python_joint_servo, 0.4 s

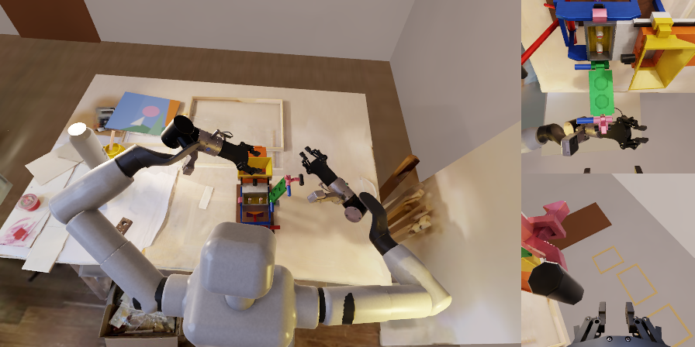R joints 39 75 -49 -110 9 -23 -13, 497 -173 297, 66 70 28, 12 -47 88, 24. L joints -132 46 100 -97 86 -46 43, 386 -6 378, 14 -78 -60, 99 14 5, 56. Camera -195 -36 1152, 57 1 -82, 6 -100 3
right.servo_j([0.683, 1.308, -0.849, -1.917, 0.163, -0.409, -0.223])
right.gripper.move(0.024)
left.servo_j([-2.295, 0.808, 1.748, -1.685, 1.505, -0.807, 0.749])
left.gripper.move(0.056)

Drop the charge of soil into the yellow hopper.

right.gripper.move(0.025)
left.servo_j([-2.090, 1.212, 1.720, -1.768, 1.719, -0.832, 0.754])
